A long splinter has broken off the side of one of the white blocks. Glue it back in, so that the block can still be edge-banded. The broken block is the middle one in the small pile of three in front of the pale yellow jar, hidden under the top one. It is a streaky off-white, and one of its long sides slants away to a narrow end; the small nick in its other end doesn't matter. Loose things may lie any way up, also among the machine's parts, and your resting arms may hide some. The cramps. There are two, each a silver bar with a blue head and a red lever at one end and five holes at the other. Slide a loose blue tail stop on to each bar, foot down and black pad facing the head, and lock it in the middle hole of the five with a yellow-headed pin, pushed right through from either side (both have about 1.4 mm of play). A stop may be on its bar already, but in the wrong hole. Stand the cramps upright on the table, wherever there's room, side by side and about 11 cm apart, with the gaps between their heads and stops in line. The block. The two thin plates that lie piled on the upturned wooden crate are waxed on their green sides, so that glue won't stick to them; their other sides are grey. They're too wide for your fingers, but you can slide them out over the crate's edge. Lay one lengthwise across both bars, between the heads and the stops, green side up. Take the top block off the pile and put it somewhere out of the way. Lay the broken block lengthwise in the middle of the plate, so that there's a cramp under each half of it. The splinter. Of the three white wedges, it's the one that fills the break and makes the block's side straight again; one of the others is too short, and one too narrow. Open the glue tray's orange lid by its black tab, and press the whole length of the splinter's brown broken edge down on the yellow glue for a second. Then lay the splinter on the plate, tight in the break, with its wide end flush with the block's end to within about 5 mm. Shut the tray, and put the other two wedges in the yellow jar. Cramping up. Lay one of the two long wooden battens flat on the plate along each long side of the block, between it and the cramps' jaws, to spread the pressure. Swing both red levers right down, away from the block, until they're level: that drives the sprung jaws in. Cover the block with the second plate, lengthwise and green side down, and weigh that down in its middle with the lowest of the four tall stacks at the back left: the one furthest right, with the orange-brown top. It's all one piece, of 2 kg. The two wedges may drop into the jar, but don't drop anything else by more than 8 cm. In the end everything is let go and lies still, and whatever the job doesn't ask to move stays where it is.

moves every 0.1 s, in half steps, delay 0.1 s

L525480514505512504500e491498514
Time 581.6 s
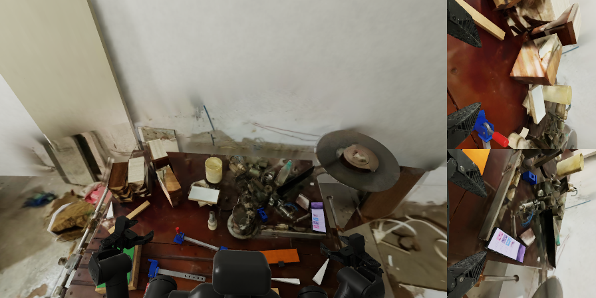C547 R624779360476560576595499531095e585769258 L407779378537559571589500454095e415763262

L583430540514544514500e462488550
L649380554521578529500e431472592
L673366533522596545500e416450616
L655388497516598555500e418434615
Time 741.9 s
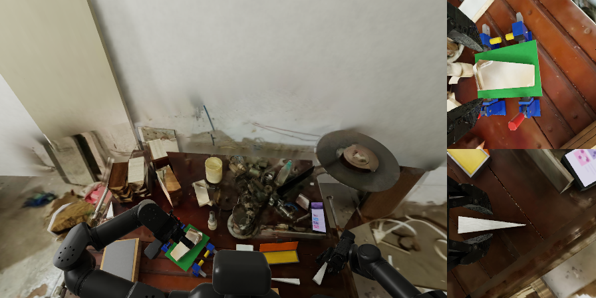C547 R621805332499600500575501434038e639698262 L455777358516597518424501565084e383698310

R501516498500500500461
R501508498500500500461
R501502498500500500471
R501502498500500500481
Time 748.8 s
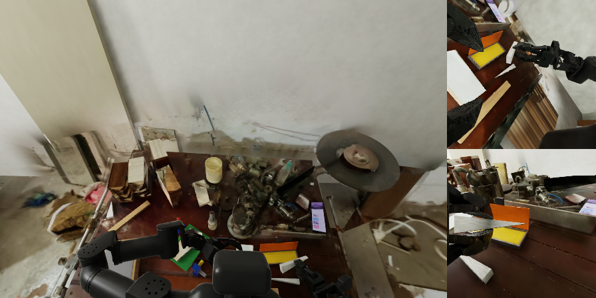C547 R582788335470559575520580444020e614706213 L520769327581554477452539422084e387718313

hold
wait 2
L509498499497498497500e502506501
L533494502486488491500e512524507
L566492508470476482500e525550512
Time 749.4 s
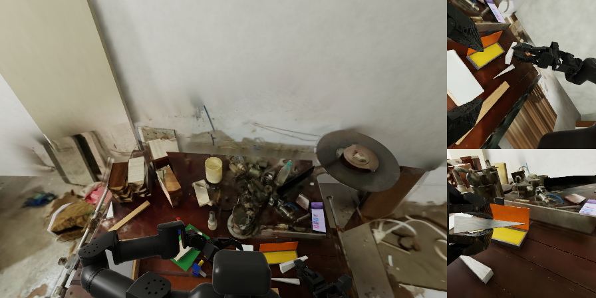C547 R582788335470559575520580444020e614706213 L522768327582552478454538420084e389720313

L588494512457466477500e540574513
L599502516446456478500e551594502
L599516516437450480500e561610487
L589532512428448486500e568618466
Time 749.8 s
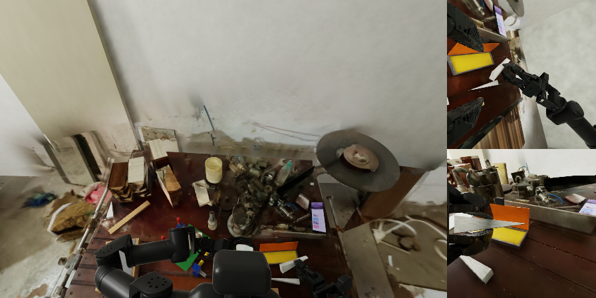C547 R582788335470559575520580444020e614706213 L540766331594533489484514402084e397735314

L575550505424450493500e572616444
L563560492426454498500e572606429
L549564478431462502500e569590419
L534560468438470505500e558570419
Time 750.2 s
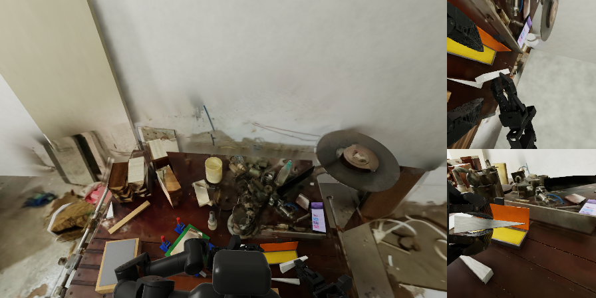C547 R582788335470559575520580444020e614706213 L555776332595529507518464408084e410756305

L521548472453478506500e544548433
L512532479471488504500e527526457
L504514491489494502500e510510480
L499506497
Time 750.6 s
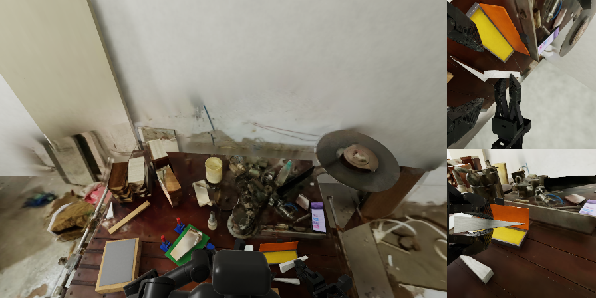C547 R582788335470559575520580444020e614706213 L559784327593534511530441425084e419765294

hold
hold
hold
L516506504500502500460
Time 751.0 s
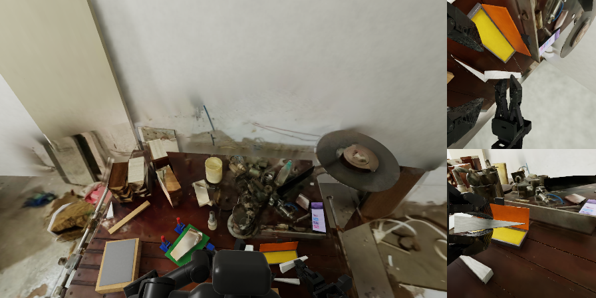C547 R582788335470559575520580444020e614706213 L559784327593535511531441425084e419765293

L528510504497502501460
L531510503497504501462
L521506501499502502479
L516506504499502502492
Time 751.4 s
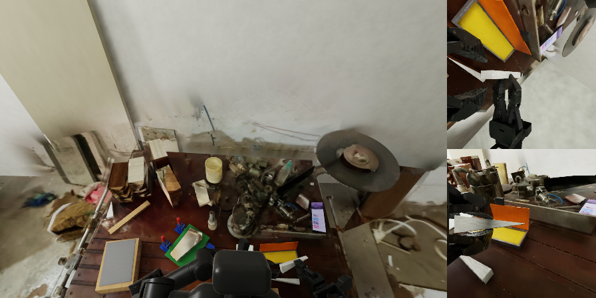C547 R582788335470559575520580444020e614706213 L563785328593535509530440426045e423767295

L515506501
L515506501
L511504498
L511504500
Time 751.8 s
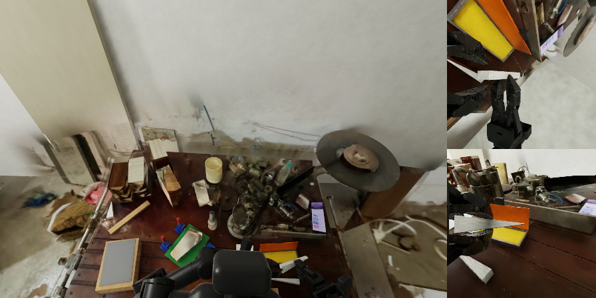C547 R582788335470559575520580444020e614706213 L566786328593536509530440426040e426767296

L510506502
L511506500
L511504500
L507502498
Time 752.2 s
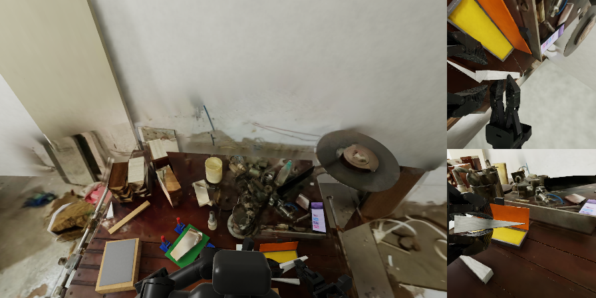C547 R582788335470559575520580444020e614706213 L568787329593536509530440426040e428768297

L503502499502500501460
L503502499500500500460
L503500499500500500468
L501500498500500500482
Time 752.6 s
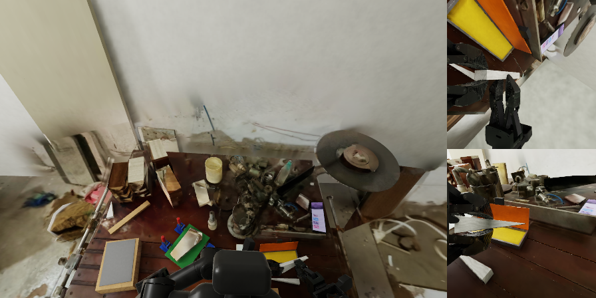C547 R582788335470559575520580444020e614706213 L568787329593536509530441425018e428768297

L501500498500500500482
L501500498500500500482
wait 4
R498500499500500500514
R498500499500500500514
R498500499500500500512
R500500500500500500506
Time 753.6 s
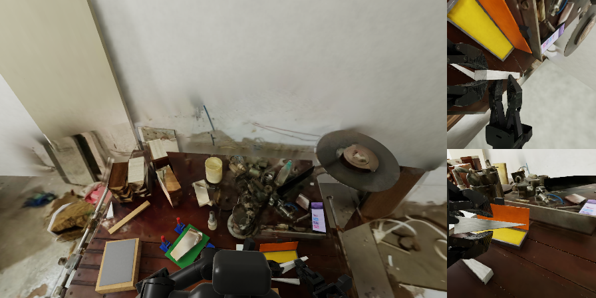C547 R582788335470559575520580444029e614706213 L568787328593536509530441425018e429768297

hold
hold
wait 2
R513470471
R524440441
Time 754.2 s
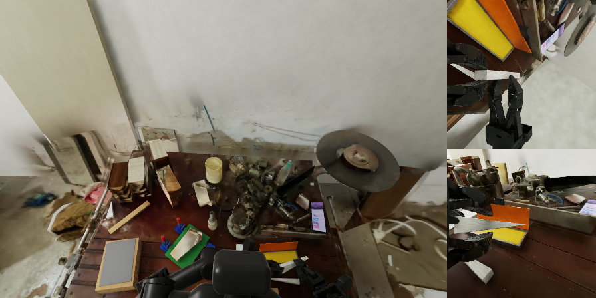C547 R582787334469559575520581444033e613704212 L568787328593536509530440425018e429768297

R526462454
R516492480
hold
hold
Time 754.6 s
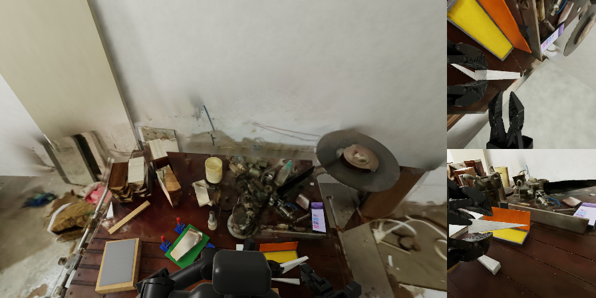C547 R585781327470560575520580444033e607696207 L568787328593536509530440425018e429768297

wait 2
L499502504507506503490e498496512
L491508512529518509490e491484540
L481514527554530516490e484468571
L465524542565538525490e479454590
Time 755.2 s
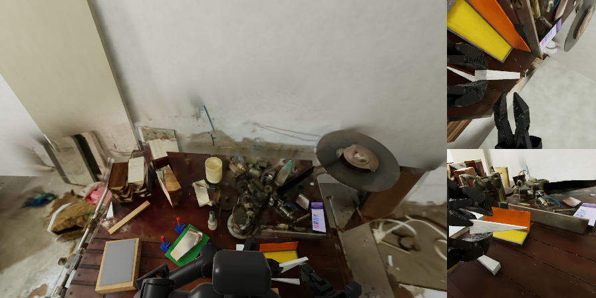C547 R585781328470559575520580444033e607696207 L567789330592539506526453416018e428766302

L452526559565538531490e478444592
L449522568557528530490e480446580
L463510552537518520490e487460553
L484502520515508510490e495482524
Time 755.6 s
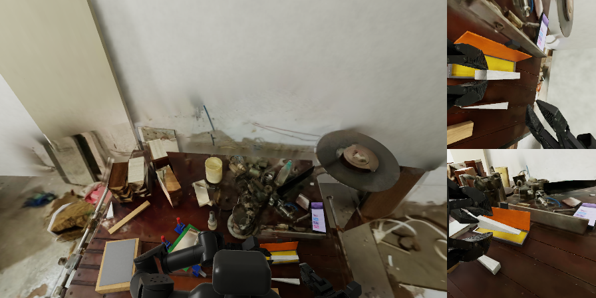C547 R585781328470559575520580444033e607696207 L558794341584554506510495401018e424757316

L497498503
L501498496
hold
hold
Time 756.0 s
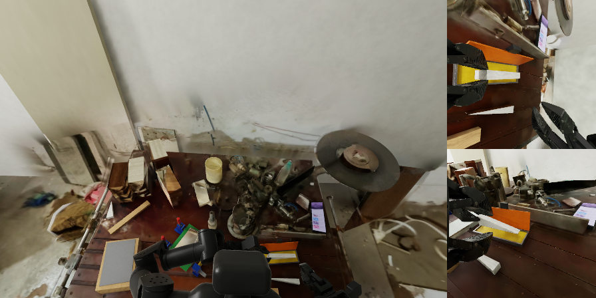C547 R585781328470559575520580444033e607696207 L557795343582556506508499400018e424755319

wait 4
L500510500
L500518500
L498522499
L496516499
L496514499
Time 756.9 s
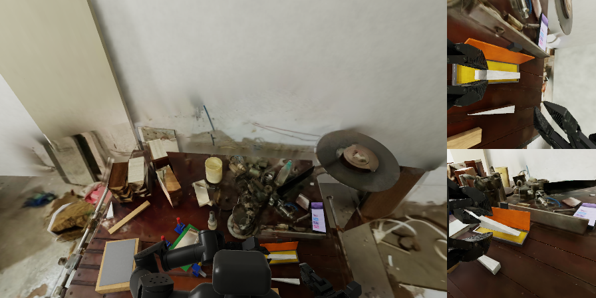C547 R585781328470559575520580444033e607696207 L557796343583556506507500400018e424756319

L497516501
L497518501
L497516501
L497514501
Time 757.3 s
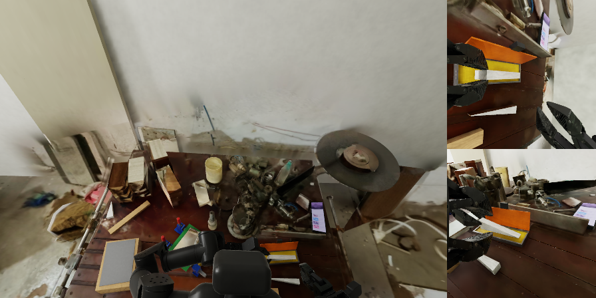C547 R585781328470559575520580444033e607696207 L557798343583556506508500400018e424756318

L496514499
L498510499
L496508500
L497506501
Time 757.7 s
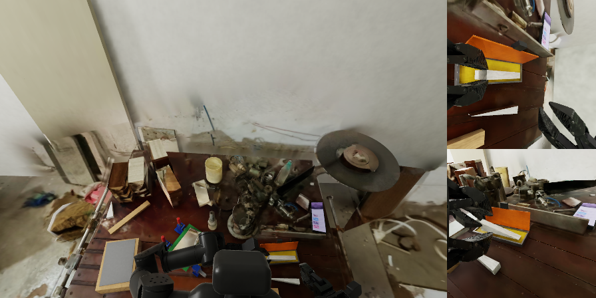C547 R585781328470559575520580444033e607696207 L558800342583556506507500400018e424756318

L497506501
L497506501
L497504501
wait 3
L499506502
L499508502
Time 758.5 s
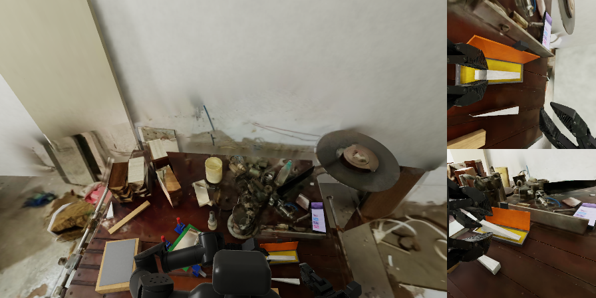C547 R585781328470559575520580444033e607696207 L557800343583556506508500400018e423756318

L499510497
L499508497
L499510497
L498510499
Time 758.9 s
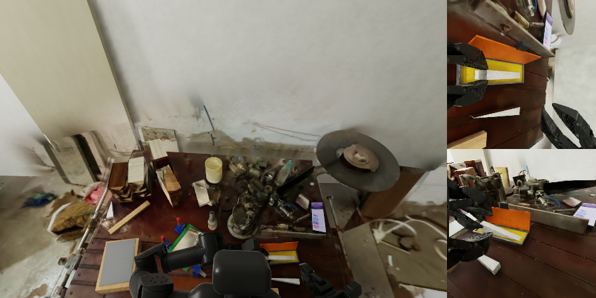C547 R585781328470559575520580444033e607696207 L557802343583556506508500400018e423757317

L498514499
L498516499
L496518499
L500500500500500500490
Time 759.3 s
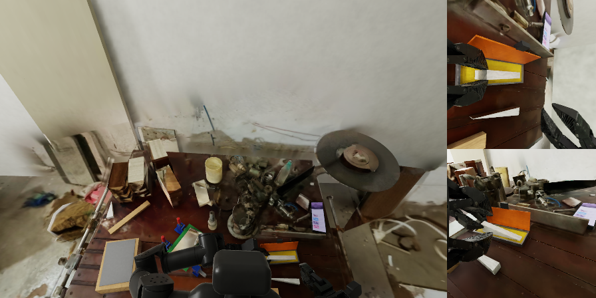C547 R585781328470559575520580444033e607696207 L558802343583555506508500400018e423757317

hold
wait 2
L500506500500500504490
L500508500499500508490
L500508500500500506490
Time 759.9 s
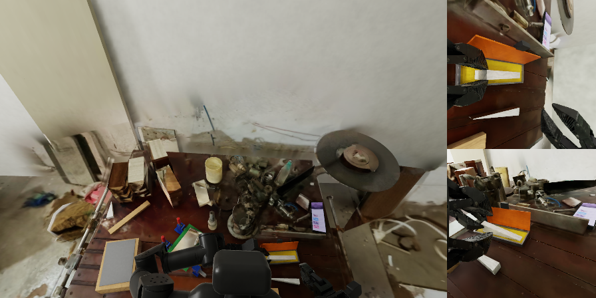C547 R585781328470559575520580444033e607696207 L558802343583556506508500400018e424757317

L497506501
L496508500
L496508499
L496508499
L496508500
L496508500
L496508499
L496508499
L496508500
L496508500
L496508499
L496508499
L496508500
L496508500
L496508499
L496508499
L496508500
L496506500
L496506499
L496494499
L496482500
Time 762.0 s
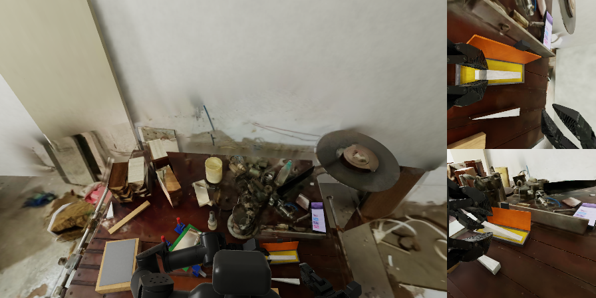C547 R585781328470559575520580444033e607696207 L558802343582557506508500400018e425757318

L499444502
L504406506
L512420509
L512458509
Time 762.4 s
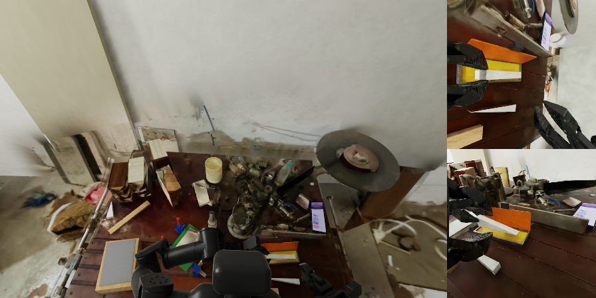C547 R585781328470559575520580444033e607696207 L557793343580559506508499400018e425755320

L506488502
L506488500
L506488500
L506488500
L506488502
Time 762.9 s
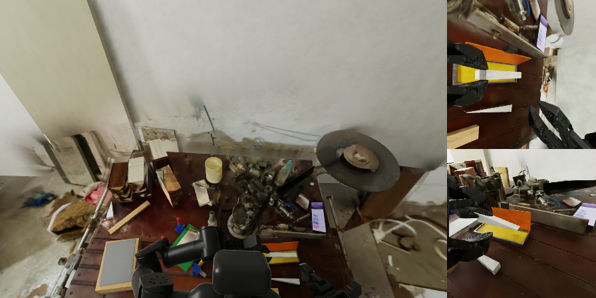C547 R585781328470559575520580444033e607696207 L557791343581558506508500400018e426755321

L504492501
L502496501
hold
hold
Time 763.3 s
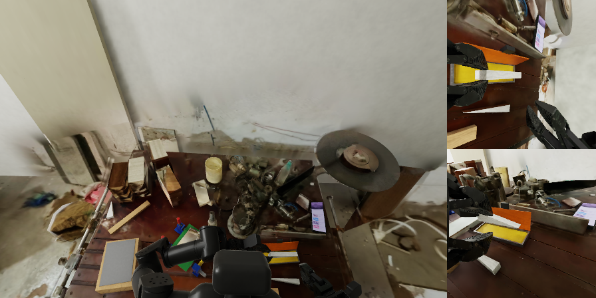C547 R585781328470559575520580444033e607696207 L558790343581558506508500400018e426755321

hold
L502488505503498497490e498500499
L510458519509490486490e487498495
L512416537519482473490e475496488
L505380543523474462490e460494481
L492352544523468455490e455492477
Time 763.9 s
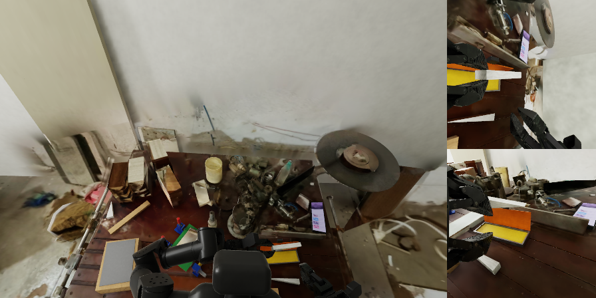C547 R585781328470559575520580444033e607696207 L560777349588544520518508402018e422754320

L475338538518466451490e453490476
L458338531514466452490e453488476
L447358521509470459490e459488478
L449390511505476465490e468490482
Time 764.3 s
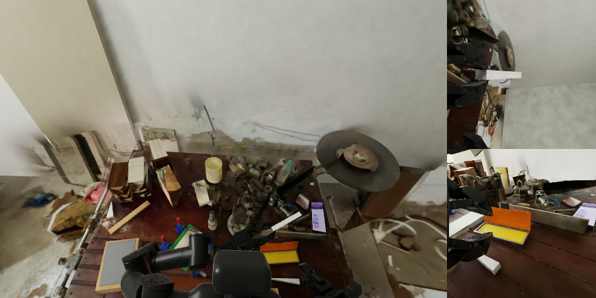C547 R585781328470559575520580444033e607696207 L555743358588509546545510411018e414752316

L464436506501486479490e479494488
L485482499498494493490e489498494
L496500500
L501504498
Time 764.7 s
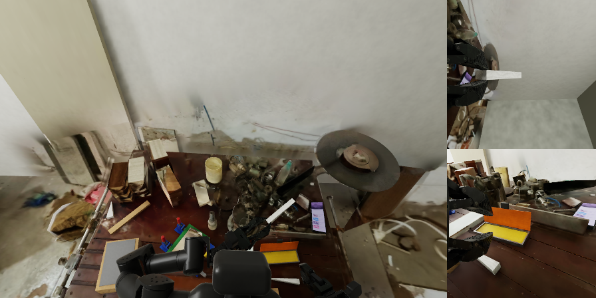C547 R585781328470559575520580444033e607696207 L549731359584496555555504416018e410751314

L501504498
L501504498
L501504498
hold
L481512516504494506490e487494495
L433538558516476521490e462480481
L361562608528454538490e430460465
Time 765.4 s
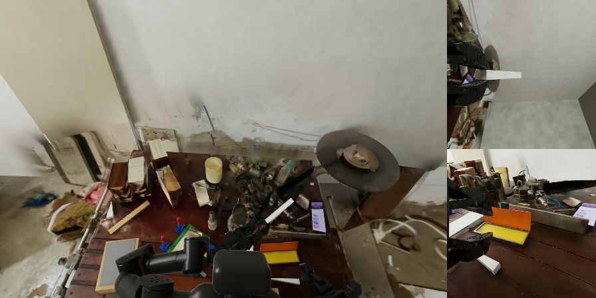C547 R585781328470559575520580444033e607696207 L546733362581498558558509419018e408749312

L296562633542438554490e408436448
L249536634552430567490e400414441
L235492607559432569490e406398439
L252442573562442568490e419388444
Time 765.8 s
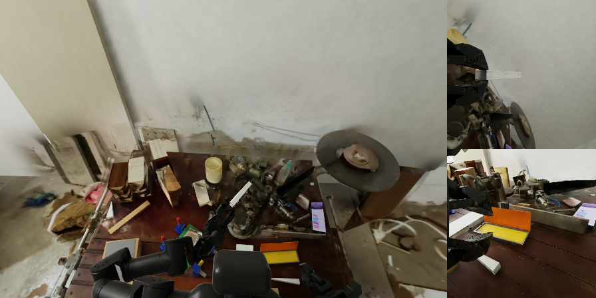C547 R585781328470559575520580444033e607696207 L503741387548499588572557461018e392736303

L300416538558454562490e439390453
L358410513549466551490e461408468
L423440501529482530490e479442481
L473476498510494512490e493474491
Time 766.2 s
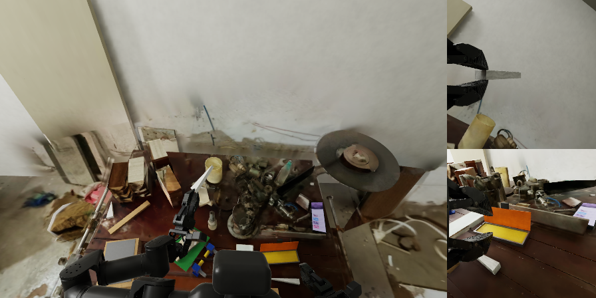C547 R585781328470559575520580444033e607696207 L466725395524477594548587508018e380717295

L494496500
hold
hold
hold
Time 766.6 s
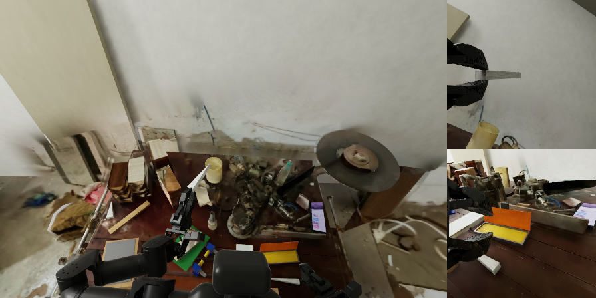C547 R585781328470559575520580444033e607696207 L464723395524476594545588511018e379715294

L496510499499498502490e501500498
L489538489497496507490e500506494
L482578474492494516490e499510485
L473622458484492524490e500514478
L466646436481490529490e500516472
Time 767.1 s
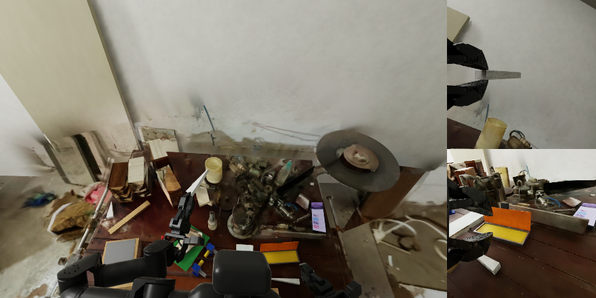C547 R585781328470559575520580444033e607696207 L462732392522479595538592511018e379716292

L462656413479490533490e498518465
L464656390478494535490e498516461
L465646371477496534490e497510456
L468628359477498534490e498506454
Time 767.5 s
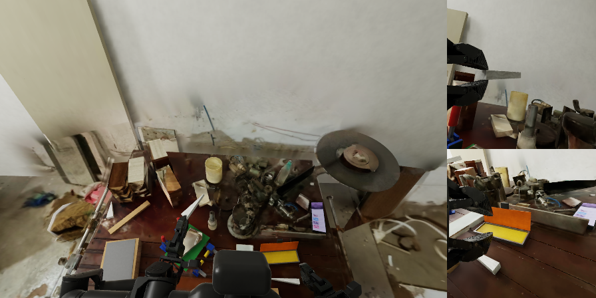C547 R585781328470559575520580444033e607696207 L455759374520494598514599503018e379719286

L472602355477502532490e498502454
L477580357479504528490e497496456
L479558368483504523490e497494463
L485538387487504518490e499494470
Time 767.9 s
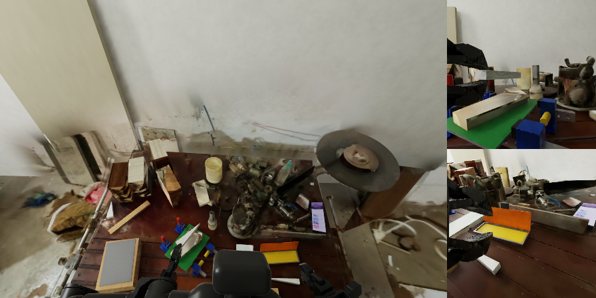C547 R585781328470559575520580444033e607696207 L449775348521510597493599492018e378719278

L489522415489504513490e500494477
L494514447493502508490e499496485
L496508477e500500494
L498506493
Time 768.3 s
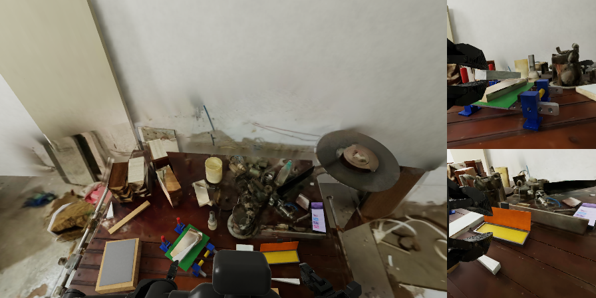C547 R585781328470559575520580444033e607696207 L447779334522517596484598487018e378718273

hold
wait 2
L503520499
L503540497500498500490
L503536499500498500514
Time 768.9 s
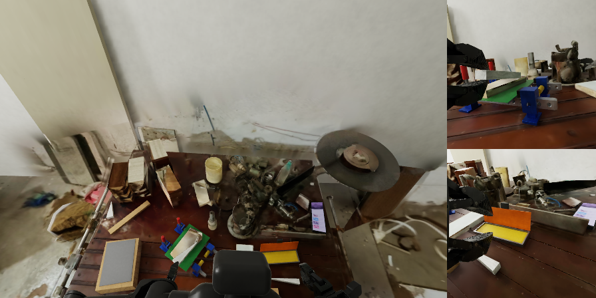C547 R585781328470559575520580444033e607696207 L448782333521517596484598486018e379719272

L499526502500498500506
L497524501500500500509
L496526499500500500505
L496524499500500500511
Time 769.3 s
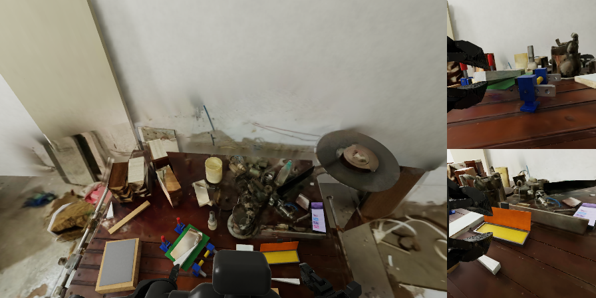C547 R585781328470559575520580444033e607696207 L447788332521518596484598485025e380723270

L498522499502500501509
L491518495502500501506
L486514491
L490508492
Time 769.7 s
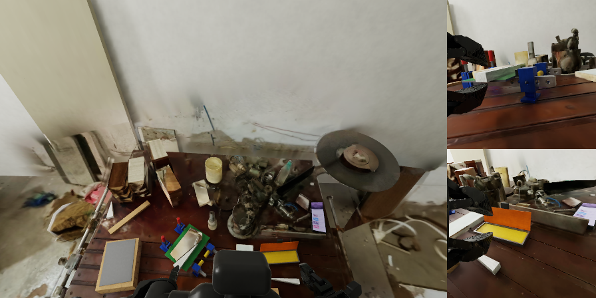C547 R585781328470559575520580444033e607696207 L446792331521517596484598486034e381725269

L490504492
L488502491
L488502491
L492502493
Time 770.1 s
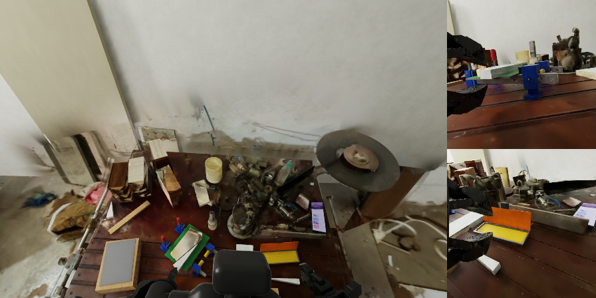C547 R585781328470559575520580444033e607696207 L444792330520517596484598486035e380724270

L492502493
L490502492
L490502492
L496502494
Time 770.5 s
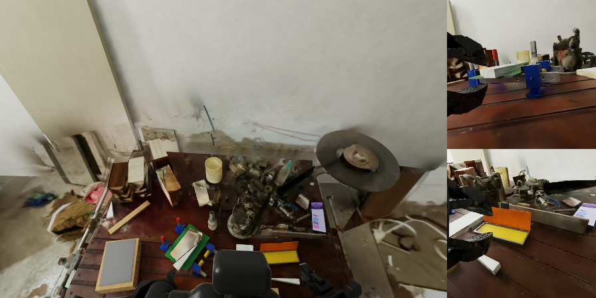C547 R585781328470559575520580444033e607696207 L443792328520517596484598486035e380722270

hold
hold
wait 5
L491494495500500500465
L485488490500500500465
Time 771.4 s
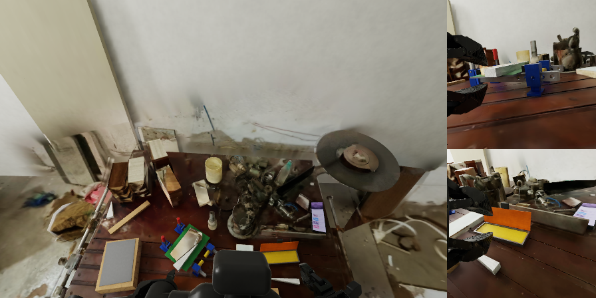C547 R585781328470559575520580444033e607696207 L442792328521517596484598486030e380722270

L498488499500500500474
L513494511500500500492
L517496517
L515496516
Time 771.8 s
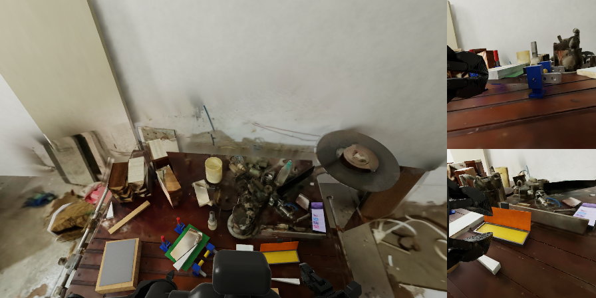C547 R585781328470559575520580444033e607696207 L442791328521517596483598486000e379721271

L515496516
L515498516
L515498516
L515498516
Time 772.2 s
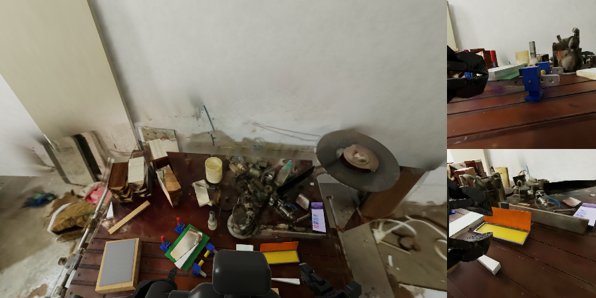C547 R585781328470559575520580444033e607696207 L445791331521517596483598486000e380723270

L515498516
L514498518
L508498512
L503496503
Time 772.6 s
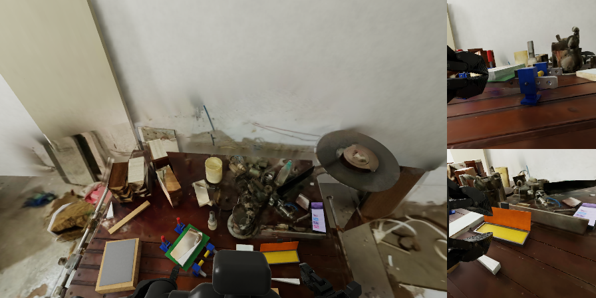C547 R585781328470559575520580444033e607696207 L447791334521517596483598486000e381725270

L493498489
L486498475
L477470470
L472442468
